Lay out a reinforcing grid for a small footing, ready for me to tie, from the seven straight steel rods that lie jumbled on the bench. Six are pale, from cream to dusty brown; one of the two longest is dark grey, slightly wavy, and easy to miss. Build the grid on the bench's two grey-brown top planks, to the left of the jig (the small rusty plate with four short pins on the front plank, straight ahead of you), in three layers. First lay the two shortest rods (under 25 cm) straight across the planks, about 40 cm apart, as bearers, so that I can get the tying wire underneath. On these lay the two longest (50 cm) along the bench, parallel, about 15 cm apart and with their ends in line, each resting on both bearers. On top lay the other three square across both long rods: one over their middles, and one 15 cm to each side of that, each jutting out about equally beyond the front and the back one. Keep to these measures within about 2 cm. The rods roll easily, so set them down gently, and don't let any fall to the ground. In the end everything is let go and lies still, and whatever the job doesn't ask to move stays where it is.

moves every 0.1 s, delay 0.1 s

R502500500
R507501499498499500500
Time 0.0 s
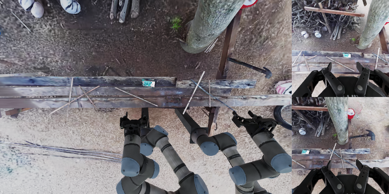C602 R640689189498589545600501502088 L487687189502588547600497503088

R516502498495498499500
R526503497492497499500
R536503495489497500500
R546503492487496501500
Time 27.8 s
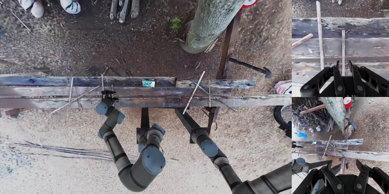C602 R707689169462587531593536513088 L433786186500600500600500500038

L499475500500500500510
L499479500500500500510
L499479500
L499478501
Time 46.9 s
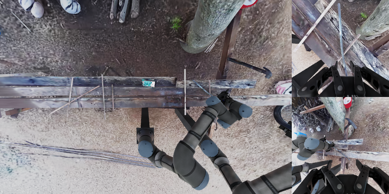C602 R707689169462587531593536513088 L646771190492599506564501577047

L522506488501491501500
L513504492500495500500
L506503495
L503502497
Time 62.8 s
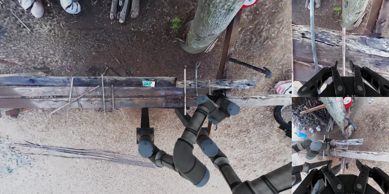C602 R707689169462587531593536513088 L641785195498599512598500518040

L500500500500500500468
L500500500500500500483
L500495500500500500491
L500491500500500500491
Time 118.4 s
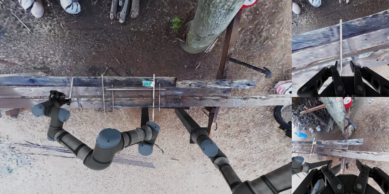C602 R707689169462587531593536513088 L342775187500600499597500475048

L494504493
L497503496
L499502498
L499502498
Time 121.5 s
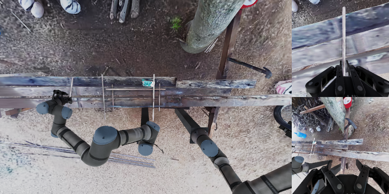C602 R707689169462587531593536513088 L340788187500600499597500475014

L500495500500500500491
L500491500500500500491
L500485500500500500491
L500480500
L499475500
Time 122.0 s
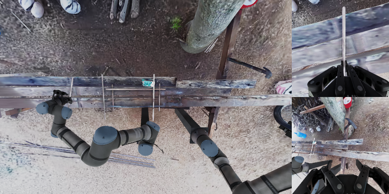C602 R707689169462587531593536513088 L340787187501600499597499475010

L499473500
L499472500
L499476501
L499476501
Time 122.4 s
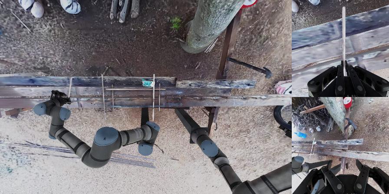C602 R707689169462587531593536513088 L340782187501600499597499475010

L499476501
L499474500
L499473500
L499472500
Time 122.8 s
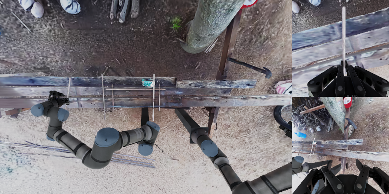C602 R707689169462587531593536513088 L340777187501600499597499475010

L499477500
L499482500
L499488500
L499492500
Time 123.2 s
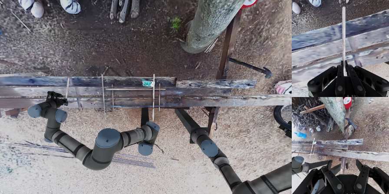C602 R707689169462587531593536513088 L340772187501600499597499475010

L499494500
L499495500
L499496500
L499497500
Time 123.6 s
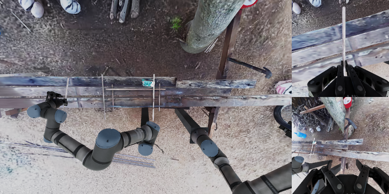C602 R707689169462587531593536513088 L340771187500600499597499475010

hold
hold
hold
hold
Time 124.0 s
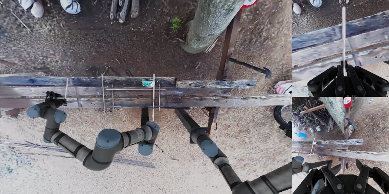C602 R707689169462587531593536513088 L340770187500600499597500475010

hold
L505500501
L519498506500499500491
L541495513500497500491
L568492520500495500491
L596489524500493500491
L622489524501492500491
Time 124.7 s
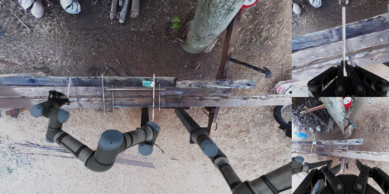C602 R707689169462587531593536513088 L348769190500600499597500477010

L601492518501493500491
L617494513501492500491
L630498506500491500491
L606500503500493500491
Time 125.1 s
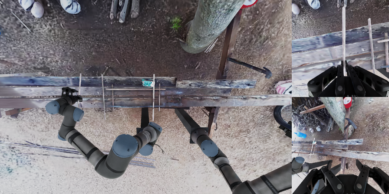C602 R707689169462587531593536513088 L374766195500600500599500483010

L620503497500492500491
L629507489500492500491
L603507489500493500491
L611511482500493500491
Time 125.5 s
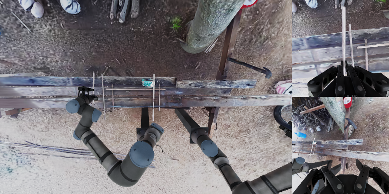C602 R707689169462587531593536513088 L403766196500600500599500490010

L610514476500493500491
L609516472500493500491
L599517471500493500491
L577514476500495500491
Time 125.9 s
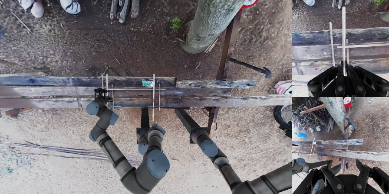C602 R707689169462587531593536513088 L429769192500600500600500496010

L552511483500496500491
L531507489
L516504494
L508502497
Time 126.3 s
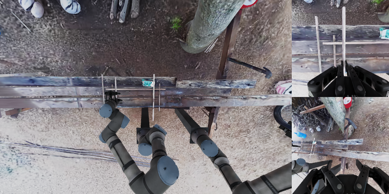C602 R707689169462587531593536513088 L444771187500600500600500499010

L504502499
L502501499
hold
hold
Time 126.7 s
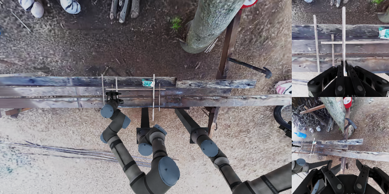C602 R707689169462587531593536513088 L445772187500600500600500500010

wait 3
L500504500
L499509500
L500513500
L500516499
L500518499
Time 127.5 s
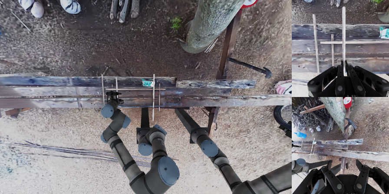C602 R707689169462587531593536513088 L445773187500600500600500500010

L500518499
L500517499
L500515500
L500512500
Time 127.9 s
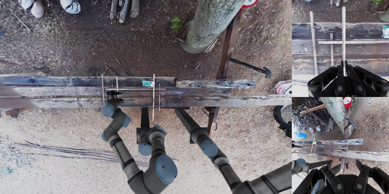C602 R707689169462587531593536513088 L445777187500600500600500500010

L500510500
L500508500
L500506500
L500504500500500500528
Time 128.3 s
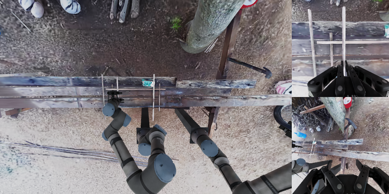C602 R707689169462587531593536513088 L445780187500600500600500500010

L500503500500500500528
L500502499500500500528
L500501499500500500528
L500495499500500500516
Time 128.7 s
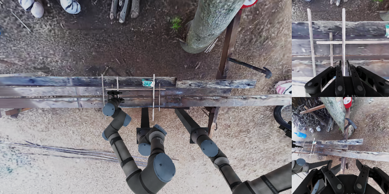C602 R707689169462587531593536513088 L445780187500600500600500500029

L500488500
L500482500500500500510
L499477500500500500510
L499475500500500500510
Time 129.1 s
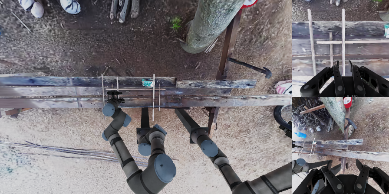C602 R707689169462587531593536513088 L445779186500600500600500500038

L499479500500500500510
L499479500
L499478501
L499476501
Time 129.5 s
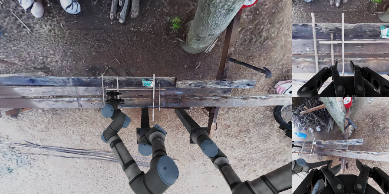C602 R707689169462587531593536513088 L445774186500600500600500500048

L499479501
L499485500
L500490500
L500494500
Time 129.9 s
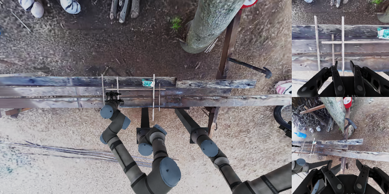C602 R707689169462587531593536513088 L445769186500600500600500500048

L500496500
L499497500
L499498501
hold
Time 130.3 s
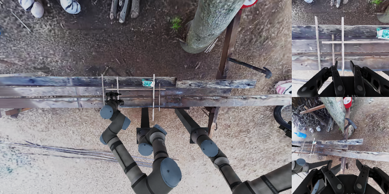C602 R707689169462587531593536513088 L445768186500600500600500500048

hold
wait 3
L481504503
L436512507
L392524508499500500500
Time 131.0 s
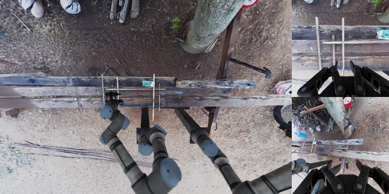C602 R707689169462587531593536513088 L444768187500600500600500500048

L401522506
L403524502
L433518499
L457512499
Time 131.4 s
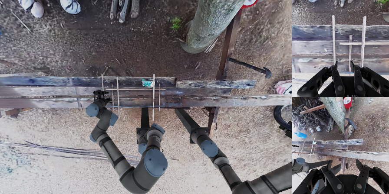C602 R707689169462587531593536513088 L421773188500600499600500500048

L476508499
L488504499
L494502499
L497501500
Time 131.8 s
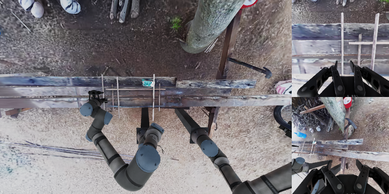C602 R707689169462587531593536513088 L413775188500600499600500500048

hold
hold
hold
hold
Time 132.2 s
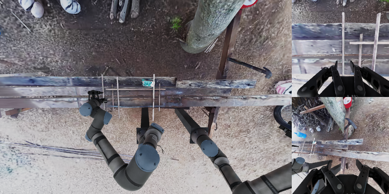C602 R707689169462587531593536513088 L412776188500600499600500500048

hold
L501506500
L501512500
L501517500499500500500
L502522500
L501524500
L501525499
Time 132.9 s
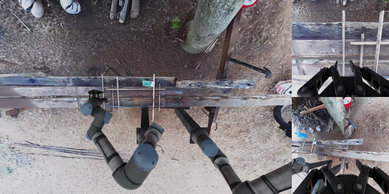C602 R707689169462587531593536513088 L412779188500600499600500500048

L501522499
L501518499
L501514499
L501510499
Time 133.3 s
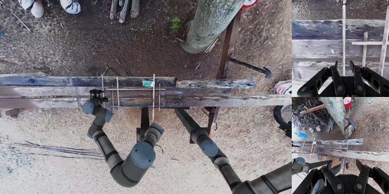C602 R707689169462587531593536513088 L412784188500600498600500500048

L501508500
L501506500
L501504500
L501503500
